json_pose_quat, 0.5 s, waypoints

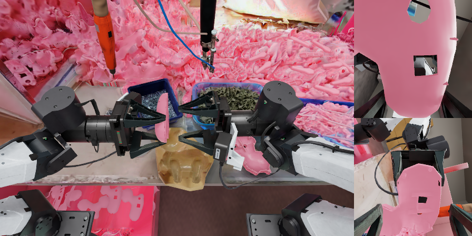R 168 -36 245, -4 100 -1, 28 2 96, 81. L 149 17 254, 0 -100 -1, 27 -1 96, 61. Camera -93 -26 648, 57 1 -82, 2 -100 -1
{"right": {"position": [0.168, -0.036, 0.245], "rotation": [0.111, -0.086, -0.706, -0.694], "gripper": 0.081}, "left": {"position": [0.149, 0.017, 0.254], "rotation": [0.697, 0.704, 0.097, -0.093], "gripper": 0.061}}

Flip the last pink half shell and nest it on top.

{"right": {"position": [0.178, -0.002, 0.246], "rotation": [0.093, -0.085, -0.700, -0.703], "gripper": 0.082}, "left": {"position": [0.149, 0.017, 0.253], "rotation": [0.696, 0.705, 0.099, -0.094], "gripper": 0.056}}
